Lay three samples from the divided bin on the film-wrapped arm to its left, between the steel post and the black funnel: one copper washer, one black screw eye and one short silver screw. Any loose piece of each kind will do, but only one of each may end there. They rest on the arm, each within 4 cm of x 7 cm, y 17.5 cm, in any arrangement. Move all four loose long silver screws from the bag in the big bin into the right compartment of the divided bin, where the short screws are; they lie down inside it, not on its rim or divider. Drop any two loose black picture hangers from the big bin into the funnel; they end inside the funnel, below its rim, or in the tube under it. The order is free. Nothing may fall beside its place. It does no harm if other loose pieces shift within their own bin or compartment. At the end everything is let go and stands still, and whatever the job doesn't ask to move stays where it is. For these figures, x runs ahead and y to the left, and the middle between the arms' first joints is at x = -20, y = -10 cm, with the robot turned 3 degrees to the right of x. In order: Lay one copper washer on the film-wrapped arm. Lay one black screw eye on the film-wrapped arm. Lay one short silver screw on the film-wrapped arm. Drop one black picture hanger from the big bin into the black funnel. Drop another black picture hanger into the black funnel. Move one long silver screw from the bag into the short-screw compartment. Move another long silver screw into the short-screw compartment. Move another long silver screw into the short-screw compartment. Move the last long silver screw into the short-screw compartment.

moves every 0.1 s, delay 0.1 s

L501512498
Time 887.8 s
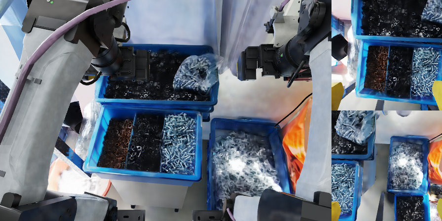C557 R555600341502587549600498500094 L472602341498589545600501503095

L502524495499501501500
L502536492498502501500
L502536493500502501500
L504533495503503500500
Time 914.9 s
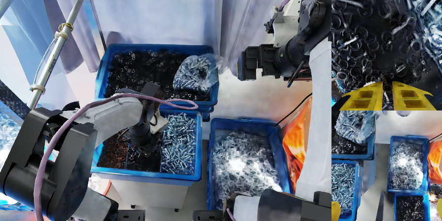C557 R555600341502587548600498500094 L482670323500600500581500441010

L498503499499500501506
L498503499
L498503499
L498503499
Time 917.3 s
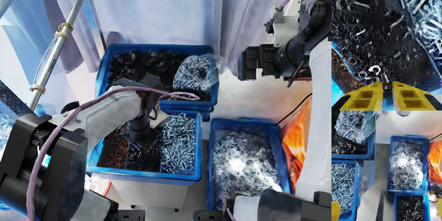C557 R555600341502587548600498500094 L482662323499600499579500439010

L474481505496520505500
L469486506495524507500
L470493504493527508500
L468500506492529508500
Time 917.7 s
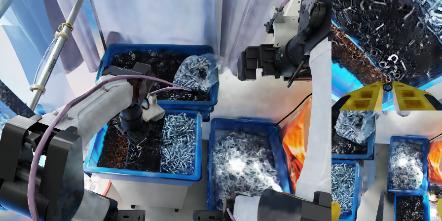C557 R555600341502587548600498500094 L474656327494600499565503424010

L464504509491530508500
L460505513491531508500
L460504515491532508500
L461503515492532508500
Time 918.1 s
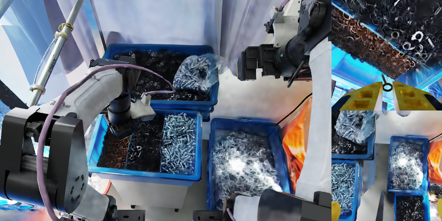C557 R555600341502587548600498500094 L462656332486599495543502410010

L461504515491532508500
L461505515491532508500
L462506516491532508500
L464508514492531508500
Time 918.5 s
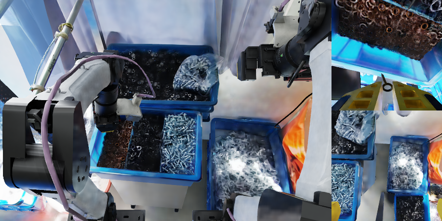C557 R555600341502587548600498500094 L450656337477597494517498402010

L467510513492530507500
L466518511494522507500
L463526509495515507500
L464530507496509507500
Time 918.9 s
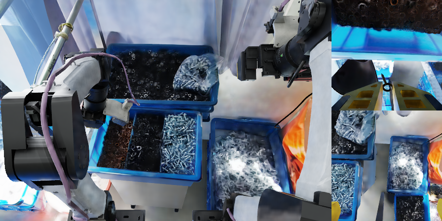C557 R555600341502587548600498500094 L441658340471596496500496400010

L467538501496506506500
L471542499496505505500
L477539498497504503500
L483539500498503498500
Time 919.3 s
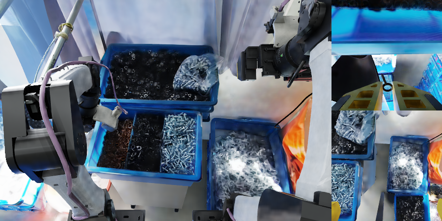C557 R555600341502587548600498500094 L431667340466594494497493400010

L489538501499502495500
L494537499499502493500
L500535497499502491500
L503531497499502491500
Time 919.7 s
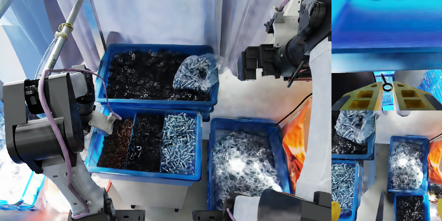C557 R555600341502587548600498500094 L427675341468595495496494400010

L504528497499502492500
L505526496498502493500
L505522493497501494500
L505520493497501494500
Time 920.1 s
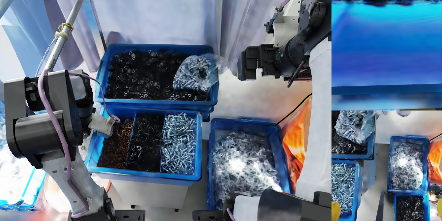C557 R555600341502587548600498500094 L428680342473596497495496400010

L505520491497500495500
L505522491497500495500
L505523490496501495500
L504521490496501495500
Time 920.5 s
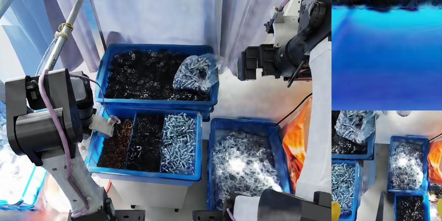C557 R555600341502587548600498500094 L428682342474597498495496400010

L504517490496500495500
L504514490497500496500
L504514490496500496500
L504513490496500497500
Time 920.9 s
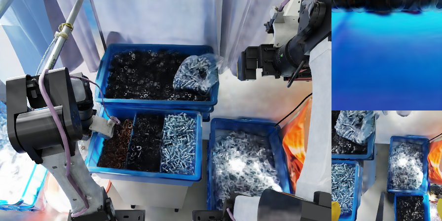C557 R555600341502587548600498500094 L428684342475597498495496400010

L504513489496500497500
L504511490497501497500
L503507494498501498500
L501503499
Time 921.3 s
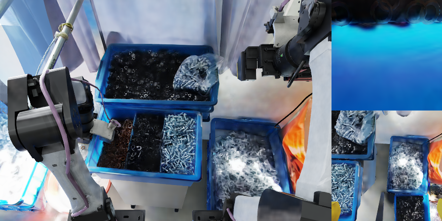C557 R555600341502587548600498500094 L429686340478597495494493400010

hold
hold
hold
hold
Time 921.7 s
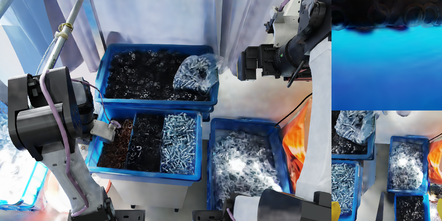C557 R555600341502587548600498500094 L429687340478597495494494400010

L500499500500500500514
L500499500500500500506
hold
hold
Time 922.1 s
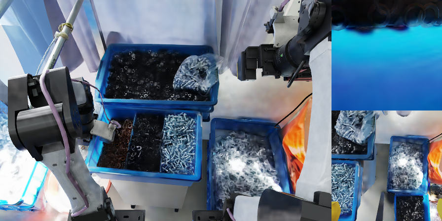C557 R555600341502587548600498500094 L429687340478597495494494400017

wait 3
L500496500
L499492500500500501500
L499483500500500504500
L498473501500500506500
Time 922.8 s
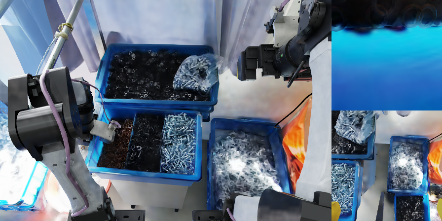C557 R555600341502587548600498500094 L429687339478597494494492400017

L499459503501500511500
L499448505502499515500
L511442504501499512500
L520441501500498508500
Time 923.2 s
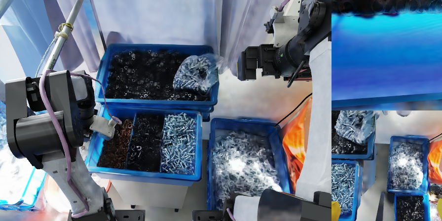C557 R555600341502587548600498500094 L430675341470595495493493401017

L534445496499497502500
L544449492499497498500
L548464487499494495500
L548477485500491493500
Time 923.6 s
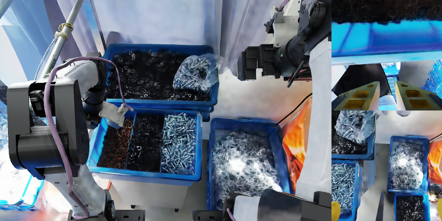C557 R555600341502587548600498500094 L442661343470595497491494401017

L545487485501488492500
L545491488502487492500
L547492492504487492500
L547492493505488492500
